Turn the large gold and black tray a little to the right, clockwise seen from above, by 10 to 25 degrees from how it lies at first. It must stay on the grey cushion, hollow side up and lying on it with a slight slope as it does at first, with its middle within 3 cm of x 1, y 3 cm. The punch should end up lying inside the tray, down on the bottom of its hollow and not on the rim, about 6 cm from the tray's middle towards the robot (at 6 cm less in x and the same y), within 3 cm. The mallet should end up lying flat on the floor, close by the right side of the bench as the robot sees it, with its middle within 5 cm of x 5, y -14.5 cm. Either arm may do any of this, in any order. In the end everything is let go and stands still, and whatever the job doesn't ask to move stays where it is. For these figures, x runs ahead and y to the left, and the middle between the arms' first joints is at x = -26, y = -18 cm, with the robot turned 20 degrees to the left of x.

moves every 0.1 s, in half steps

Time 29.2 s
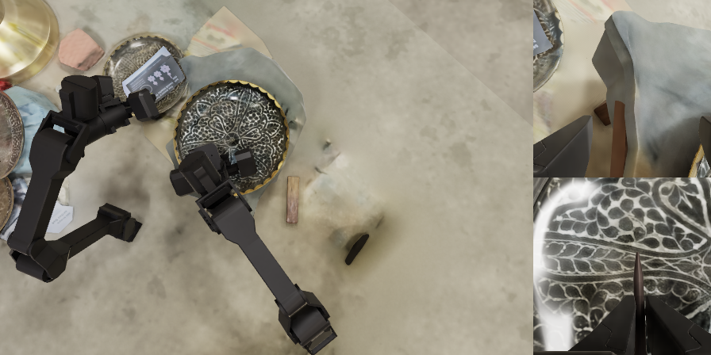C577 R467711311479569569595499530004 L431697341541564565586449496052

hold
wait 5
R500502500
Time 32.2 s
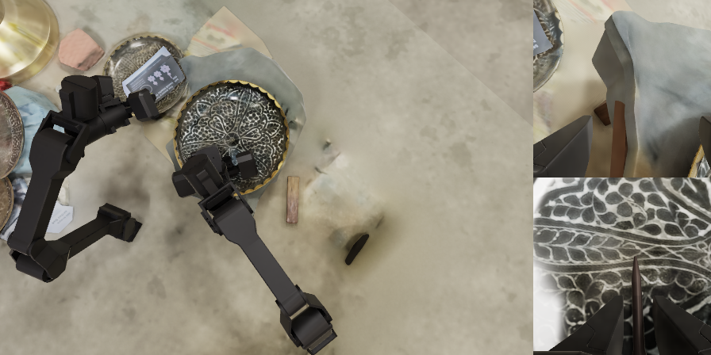C577 R467715311479569570596499530014 L431697341541564565586449496052

hold
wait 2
R509472486500500500507
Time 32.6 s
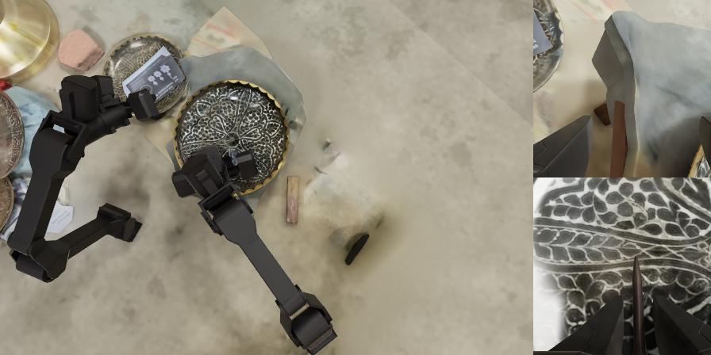C577 R467714310479569569595499530015 L431697341541564565586449496052

R518444473500500500507
R531428450501500501540
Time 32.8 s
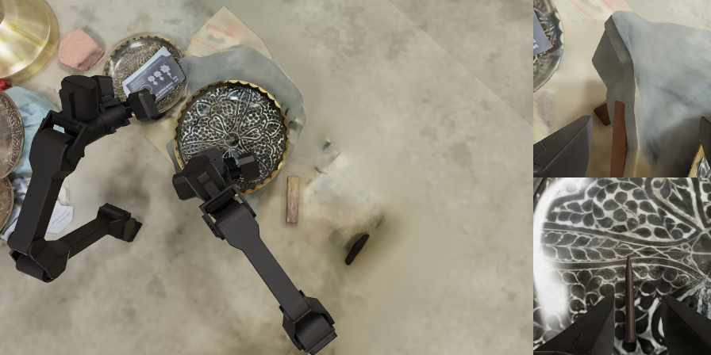C577 R469710308479569569595499530022 L431697341541564565586449496052

R537432437501500501538
R543436431500500500526
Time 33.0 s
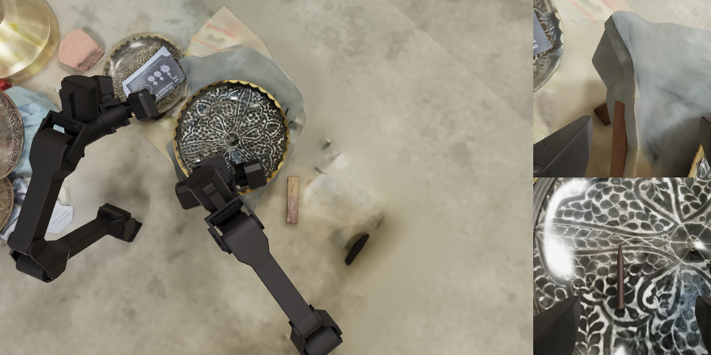C577 R473701301478568570595500530059 L431697341541564565586449496052

R543438431
R525462459
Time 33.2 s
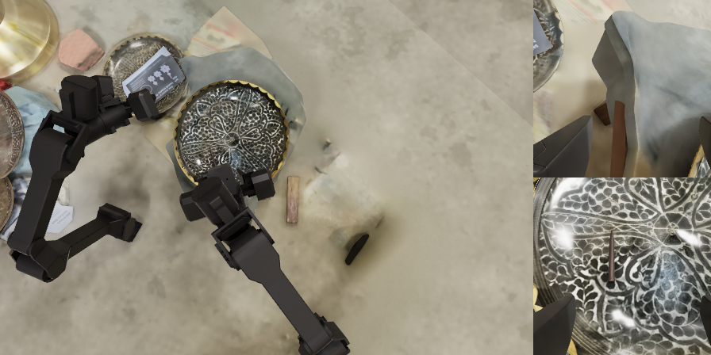C577 R477695294479569570595499530060 L431697341541564565586449496052

R509486486
hold
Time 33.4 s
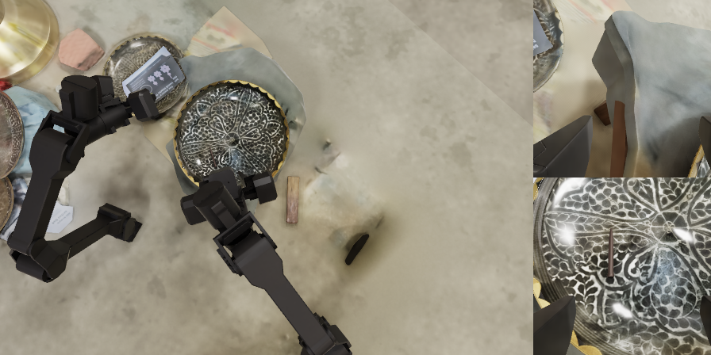C577 R478694294479568570595499530060 L431697341541564565586449496052

hold
hold
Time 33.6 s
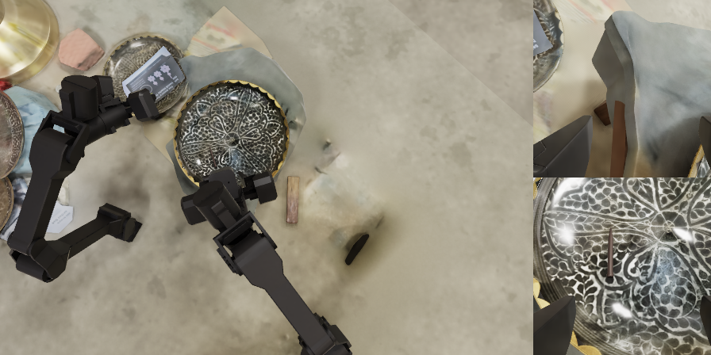C577 R478695294479568570595499530060 L431697341541564565586449496052

hold
hold
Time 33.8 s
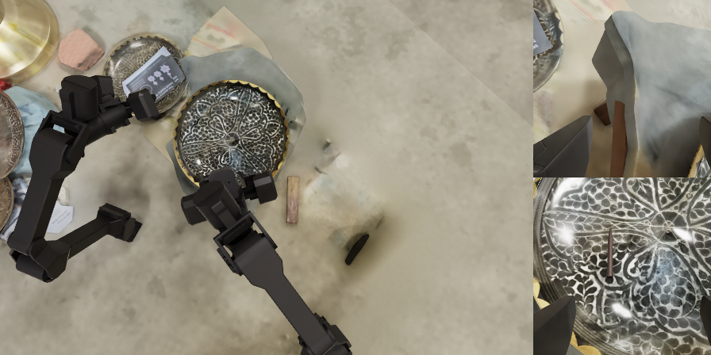C577 R478695294479568570595499530060 L431697341541564565586449496052

hold
hold
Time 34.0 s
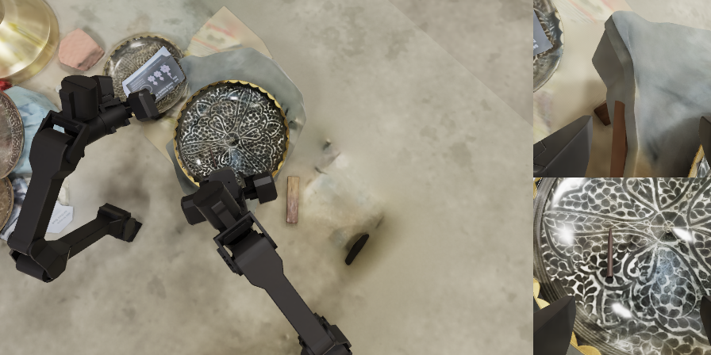C577 R478695294479568570595499530060 L431697341541564565586449496052

hold
hold
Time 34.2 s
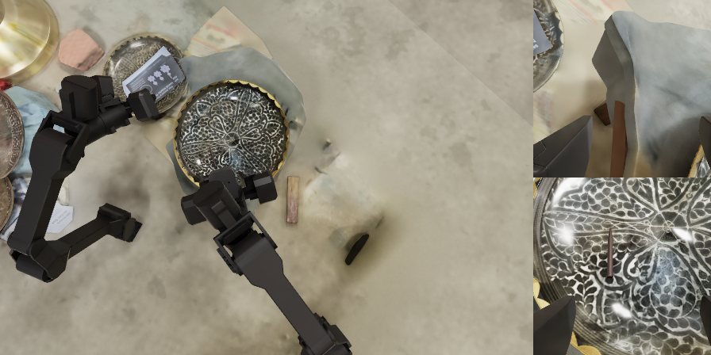C577 R478695294479568570595499530060 L431697341541564565586449496052

hold
hold
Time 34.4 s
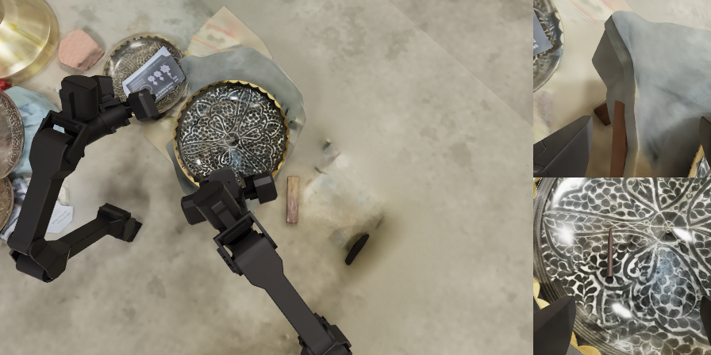C577 R478695294479568570595499530060 L431697341541564565586449496052

hold
hold
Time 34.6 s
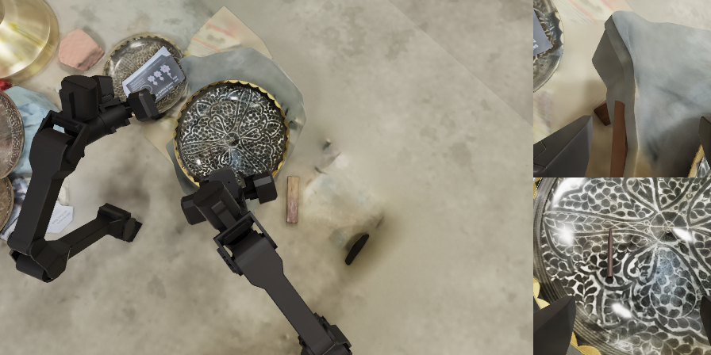C577 R478695294479568570595499530060 L431697341541564565586449496052

done
